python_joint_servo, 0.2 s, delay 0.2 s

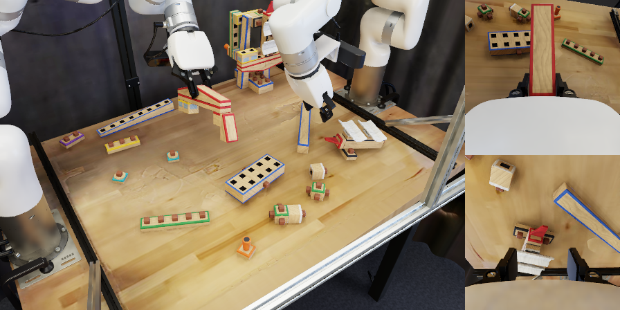R joints 13 10 2 69 8 84 195, -130 -166 158, -6 -44 -90, 100 -8 -2, 56. L joints 74 46 -66 88 -3 88 -82, 68 66 195, -72 18 -67, 6 98 20, 31. Camera -679 499 700, 63 -45 -64, -58 -82 0
right.servo_j([0.227, 0.169, 0.040, 1.206, 0.145, 1.466, 3.407])
right.gripper.move(0.056)
left.servo_j([1.295, 0.794, -1.156, 1.543, -0.054, 1.538, -1.431])
left.gripper.move(0.031)

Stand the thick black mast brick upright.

right.servo_j([0.201, 0.205, 0.021, 0.991, 0.324, 1.337, 3.561])
right.gripper.move(0.058)
left.gripper.move(0.000)
